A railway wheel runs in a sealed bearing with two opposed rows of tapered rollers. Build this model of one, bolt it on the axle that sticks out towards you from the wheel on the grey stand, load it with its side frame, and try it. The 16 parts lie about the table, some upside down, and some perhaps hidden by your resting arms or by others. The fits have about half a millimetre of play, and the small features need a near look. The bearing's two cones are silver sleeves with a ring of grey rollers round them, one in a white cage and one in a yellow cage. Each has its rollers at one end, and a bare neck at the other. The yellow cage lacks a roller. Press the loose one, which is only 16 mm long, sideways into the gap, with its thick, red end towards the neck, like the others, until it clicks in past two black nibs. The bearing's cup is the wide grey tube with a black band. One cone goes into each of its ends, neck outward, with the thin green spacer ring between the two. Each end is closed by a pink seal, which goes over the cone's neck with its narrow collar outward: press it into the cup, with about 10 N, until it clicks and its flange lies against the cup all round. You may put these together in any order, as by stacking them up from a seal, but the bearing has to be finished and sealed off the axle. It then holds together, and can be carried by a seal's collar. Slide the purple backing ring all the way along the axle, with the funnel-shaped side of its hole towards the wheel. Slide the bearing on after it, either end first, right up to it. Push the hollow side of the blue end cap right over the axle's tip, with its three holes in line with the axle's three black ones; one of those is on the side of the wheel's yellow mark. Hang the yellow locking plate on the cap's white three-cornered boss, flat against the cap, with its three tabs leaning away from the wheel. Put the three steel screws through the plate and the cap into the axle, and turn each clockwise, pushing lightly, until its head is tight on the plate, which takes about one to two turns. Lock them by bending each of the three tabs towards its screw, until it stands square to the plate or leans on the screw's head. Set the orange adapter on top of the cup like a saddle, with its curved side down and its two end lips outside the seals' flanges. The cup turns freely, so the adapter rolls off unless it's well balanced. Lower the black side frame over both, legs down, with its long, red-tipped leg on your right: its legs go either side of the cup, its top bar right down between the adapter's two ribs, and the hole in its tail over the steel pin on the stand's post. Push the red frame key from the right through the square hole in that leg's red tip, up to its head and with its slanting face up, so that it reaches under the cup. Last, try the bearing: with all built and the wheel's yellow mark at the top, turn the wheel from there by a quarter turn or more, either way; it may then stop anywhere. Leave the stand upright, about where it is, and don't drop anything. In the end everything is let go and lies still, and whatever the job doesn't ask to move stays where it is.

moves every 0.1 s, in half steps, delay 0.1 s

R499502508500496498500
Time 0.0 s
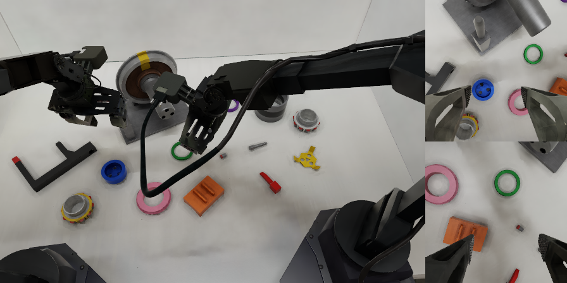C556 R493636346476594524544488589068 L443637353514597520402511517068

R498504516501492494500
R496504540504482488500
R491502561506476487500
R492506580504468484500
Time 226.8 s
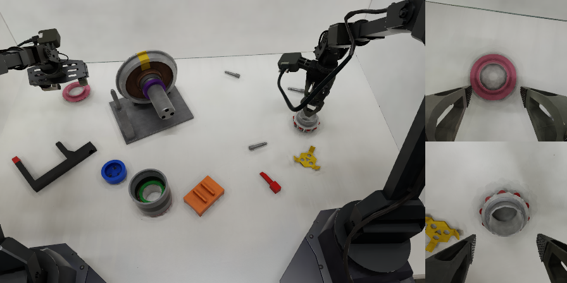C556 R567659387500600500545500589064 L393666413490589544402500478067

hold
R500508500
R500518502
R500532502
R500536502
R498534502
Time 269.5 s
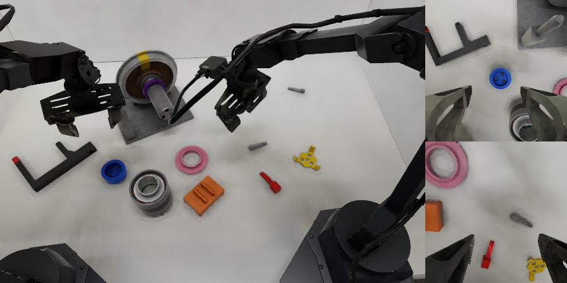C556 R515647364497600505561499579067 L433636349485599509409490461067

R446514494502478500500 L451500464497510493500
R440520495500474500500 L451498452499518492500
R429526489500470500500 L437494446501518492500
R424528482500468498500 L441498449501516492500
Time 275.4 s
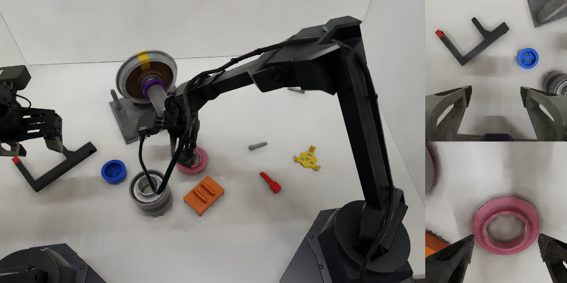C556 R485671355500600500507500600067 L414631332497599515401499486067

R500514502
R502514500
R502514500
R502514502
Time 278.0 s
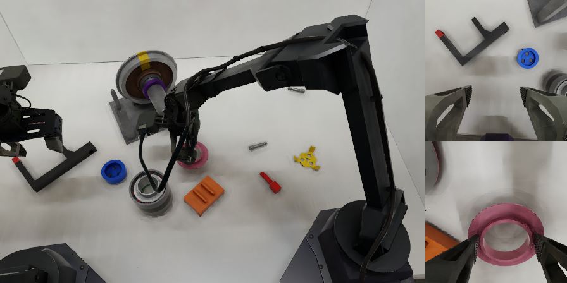C556 R485668355501600500506500600058 L414631332497599515401499486067

R498494502
hold
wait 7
R496488497 L490494498500496500500
R495476495 L482492497500492498500
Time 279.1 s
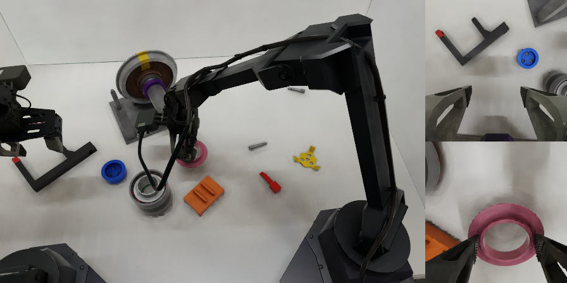C556 R485667355500600500506500600058 L414631331497599515401499486067

R482456483500496500490 L461478492500482500500
R470440471502492500490 L445466490502474500500
R471452475502494502490 L456468495502480500500
R465458464500492502490 L455468491502480500500
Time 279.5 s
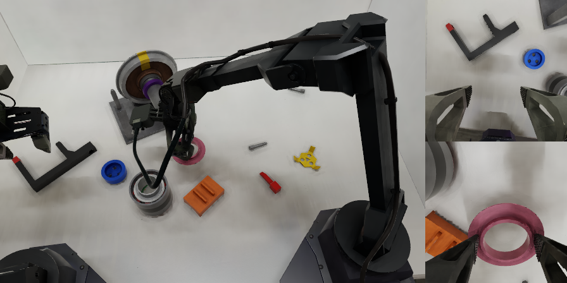C556 R483660353500600501503499600058 L408628329496599514403500476067

R462458458500492500490 L449464486502476500500
R453452450500490500490 L442458485504472503500
R449458438500488502490 L441458479504470503500
R451464436500488502490 L443460475502472500500
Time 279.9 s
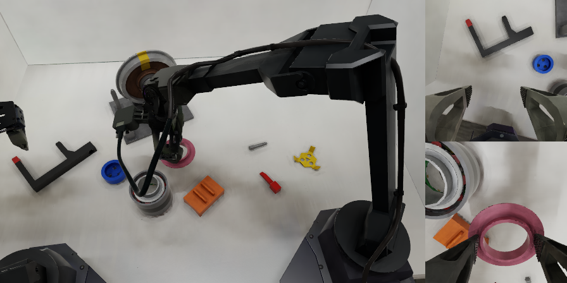C556 R476652345500600500496500600058 L399623326494599513408500461067

R455468437500490502490 L447460476502472500500
R466478456500494502490 L462470484502480500500
R473484462500494500490 L472474488502486502500
R477488466500496500490 L476476486502486502500
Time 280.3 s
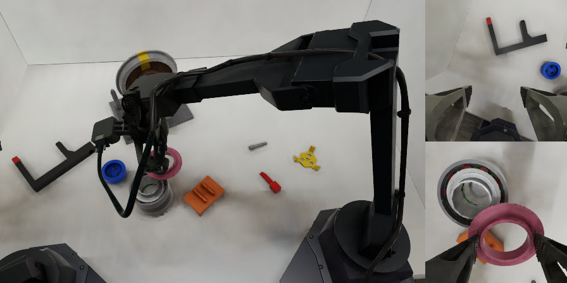C556 R471648336500600500490500600058 L392619322493599512414500449067

R477490466500494500490 L474476486502486502500
R479492466 L475478488502488502500
R482494473500496502490 L479480493504490503500
R485494478 L483482495504492503500
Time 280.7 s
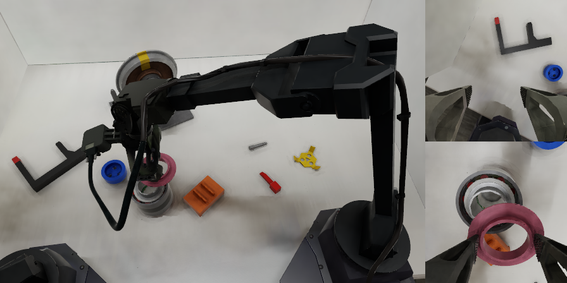C556 R468647331500600500487500599058 L389617319492599512417500444067

R488494486 L486486498502494502500
R488494486 L488486498502494500500
R488494484500498502490 L488486498502494500500
R486494484 L487486494502494500500
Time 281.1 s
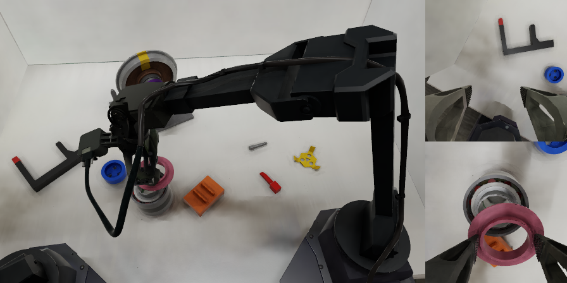C556 R467647329500600500486500599058 L388615318491599512419500441067

R487494482 L486484496502494502500
R488496484 L490486497
R489496490 L494488501
R491496493 L494490501
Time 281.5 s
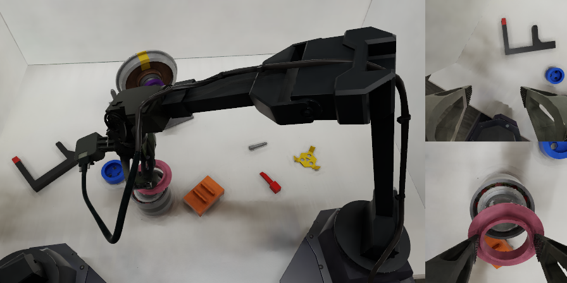C556 R466647327499600500485500599058 L387615317491599511420500439067

R492496497 L493490503
R495496495 L493490503
R493496495 L491490503
R494498497 L494494501
R496498497 L496496499
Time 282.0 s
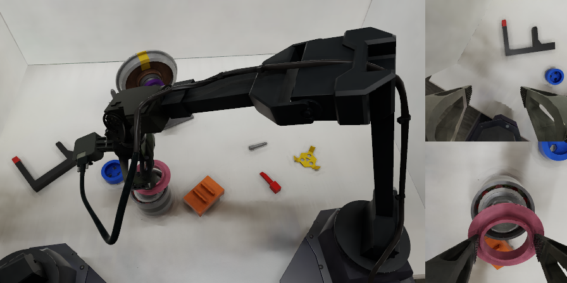C556 R465647327499600500485500599058 L386614317490599512421500439067

hold
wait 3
R496506499
R494510499500498498490
R492518497
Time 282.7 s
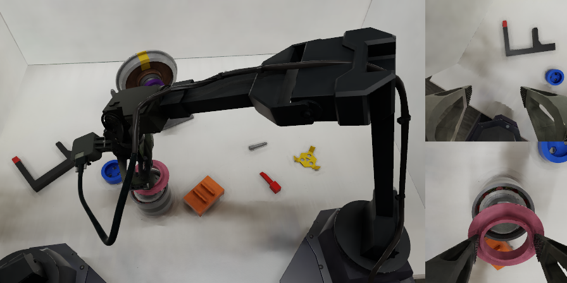C556 R464646327498600500485500599058 L386613317490599512421500439067

R493526495
R494528497
R496524497
R498526500
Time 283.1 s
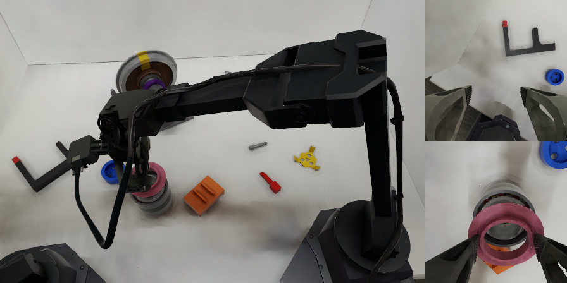C556 R463648326498600500485500599058 L386613317490599512421500439067

R500528500
R502526500
R502522500
R504522501
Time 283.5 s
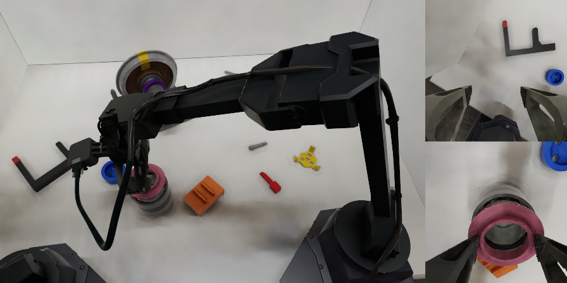C556 R462650326498600500485500599058 L386613317490599512421500439067

R504520499
R506518499
R506516499
R506516499
R506516501
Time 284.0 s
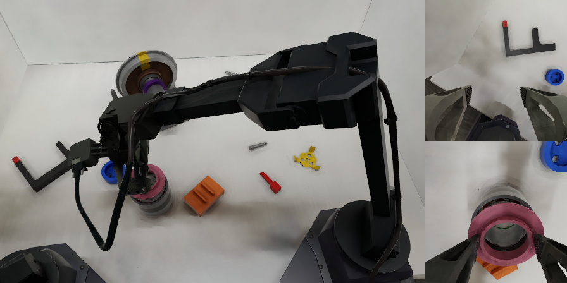C556 R462650326498600500485500599058 L386613317490599512421500439067

R506512501
R504510499
R504506501
hold
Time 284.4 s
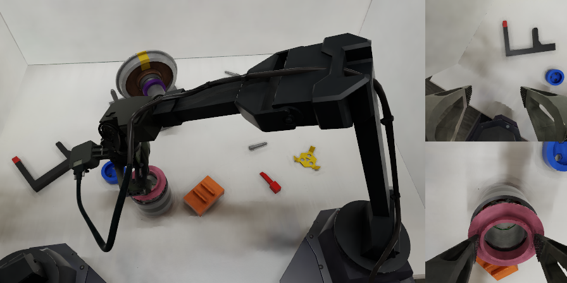C556 R463652326499600500484500599058 L386613317490599512421500439067

R504502499
R504502501
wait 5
R502502500498500500490
R502504500496502499490
R504504501
R502502502
R502504502
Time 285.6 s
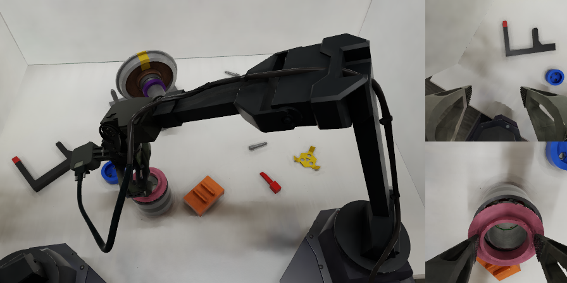C556 R463652325500600499485501599058 L386613317490599512421500439067

R501504506
R499510504
R501512504
R501512504
R504514503
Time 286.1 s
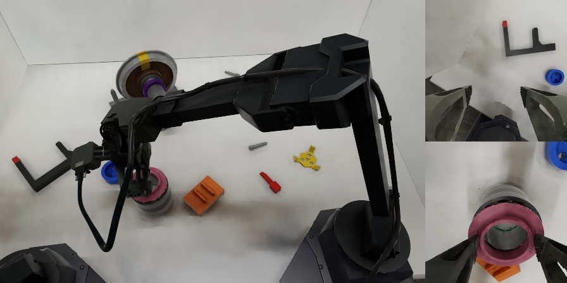C556 R463653326499600499485501599058 L386613317490599512421500439067

R502512500
R504514501
R504512501
R504510501
R504510501
R504512501
R504514499
R504512501
R504512501
R506512501
R504512499
R504510501
R506512501
R506508501
R506502501
R506498501
R508496499
R508496499
R504496501
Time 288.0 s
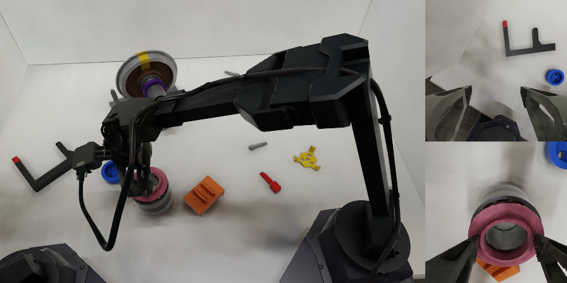C556 R463653326500600499485501599057 L386613317490599512421500439067

R500494500
R500492502
R500492502
R500492502
R498494500
